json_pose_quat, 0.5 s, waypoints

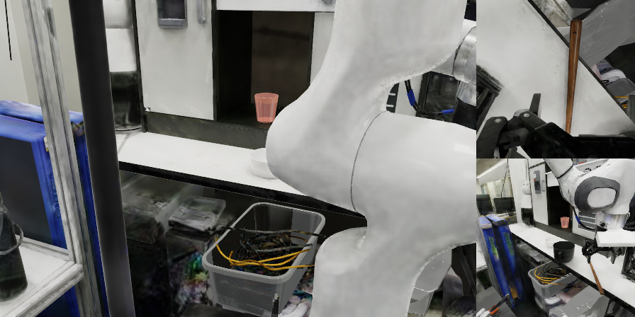R 472 -177 105, 13 12 -98, -65 76 1, 88. Camera -428 23 457, 89 27 -36, 29 -96 0
{"arm": {"position": [0.472, -0.177, 0.105], "rotation": [0.080, -0.347, 0.934, 0.036], "gripper": 0.088}}

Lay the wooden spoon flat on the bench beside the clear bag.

{"done": true}
